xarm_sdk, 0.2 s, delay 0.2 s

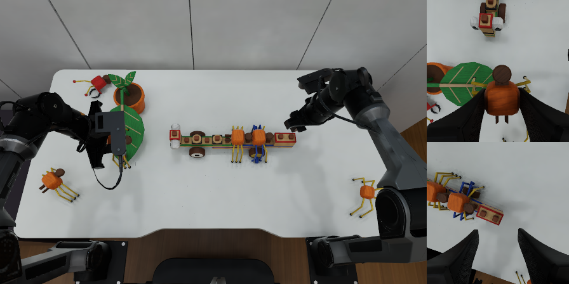R 326 -258 185, 10 9 -99, 39 -92 -5, 58. L 274 243 197, 13 -26 -96, -99 -12 -11, 43. Camera -1 -1 854, 38 -1 -93, -2 -100 1
right.set_servo_cartesian([326.2, -257.7, 184.9, -177.4, -7.3, 22.4])
right.set_gripper_position(494)
left.set_servo_cartesian([273.5, 243.2, 197.3, -173.7, -15.6, -85.0])
left.set_gripper_position(366)

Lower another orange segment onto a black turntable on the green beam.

right.set_servo_cartesian([306.0, -306.0, 185.3, -176.8, -5.2, 2.0])
right.set_gripper_position(500)
left.set_servo_cartesian([311.8, 205.5, 217.0, -171.6, -16.1, -85.6])
left.set_gripper_position(0)
